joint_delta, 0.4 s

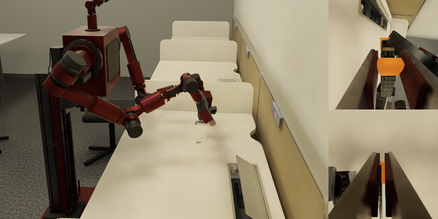R joints 140 -118 -92 -65 -9 86 11, 572 30 146, 45 28 -85, 15 -96 -24, 4. L joints -109 -104 93 -89 -58 81 -27, 553 79 147, 20 -95 -25, 13 -22 97, 20. Camera 516 -1778 871, -10 93 -34, 99 10 0

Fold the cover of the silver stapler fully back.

R497504498498498499496496 L549495500408528507469493
